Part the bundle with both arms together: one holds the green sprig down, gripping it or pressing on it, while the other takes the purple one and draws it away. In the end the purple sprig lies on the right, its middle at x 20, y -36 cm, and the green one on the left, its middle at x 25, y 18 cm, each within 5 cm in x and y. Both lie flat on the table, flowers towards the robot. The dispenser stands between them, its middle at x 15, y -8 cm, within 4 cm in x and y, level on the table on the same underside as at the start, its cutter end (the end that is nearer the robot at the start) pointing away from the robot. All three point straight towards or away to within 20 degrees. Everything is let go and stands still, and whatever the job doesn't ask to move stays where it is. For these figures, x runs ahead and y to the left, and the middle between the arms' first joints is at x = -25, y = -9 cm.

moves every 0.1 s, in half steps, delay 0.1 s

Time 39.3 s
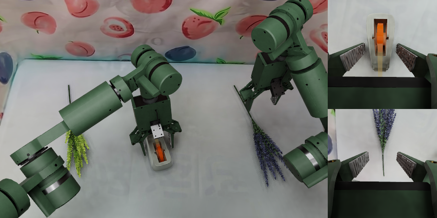C563 R570703355505600494403504475070e592663310 L496725330507596474404499473075e438646300

L500428502516500503509
L500412504531500509500
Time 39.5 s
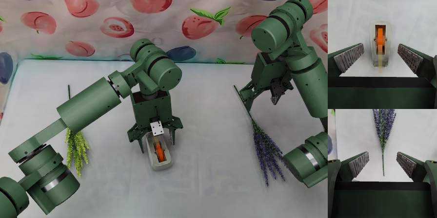C563 R570703355505600494403504475070e592663310 L496718330506597477404499473082e437645300

L500416502520502506500
L502420500e516472503
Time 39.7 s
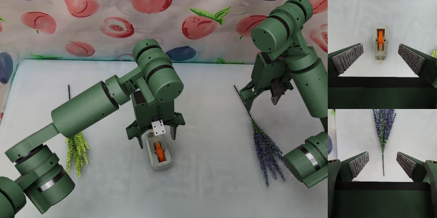C563 R570703355505600494403504475070e592663310 L496709330503599486404499473083e436645301

L502454502e514486499
L504488500
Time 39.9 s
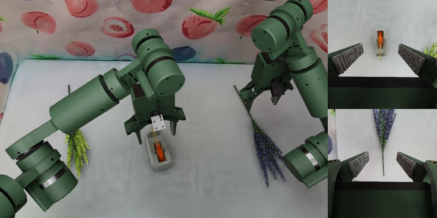C563 R570703355505600494403504475070e592663310 L496702331502599487404499473083e437642301

hold
hold
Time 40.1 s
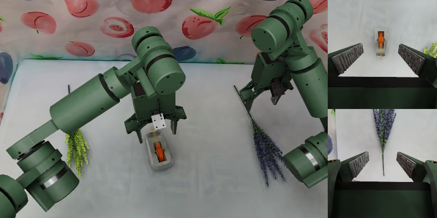C563 R570703355505600494403504475070e592663310 L496701331503599487404499473083e438642301

hold
hold
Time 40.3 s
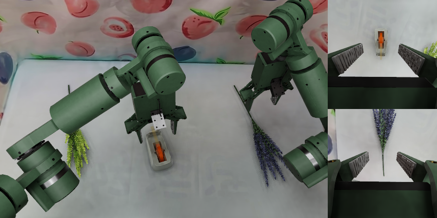C563 R570703355505600494403504475070e592663310 L496701331503599487404499474083e438642301

hold
hold
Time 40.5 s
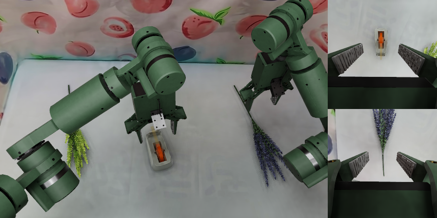C563 R570703355505600494403504475070e592663310 L496701331503599487404499474083e438642301

hold
hold
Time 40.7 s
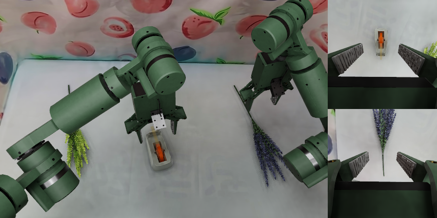C563 R570703355505600494403504475070e592663310 L496701331503599487404499474083e438642301

hold
hold
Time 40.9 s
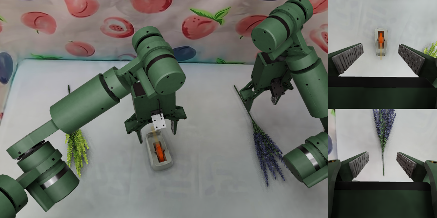C563 R570703355505600494403504475070e592663310 L496701331503599487404499474083e438642301

hold
hold
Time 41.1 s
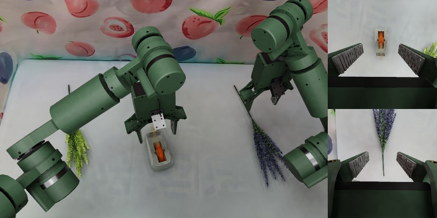C563 R570703355505600494403504475070e592663310 L496701331503599487404499473083e438642301

done
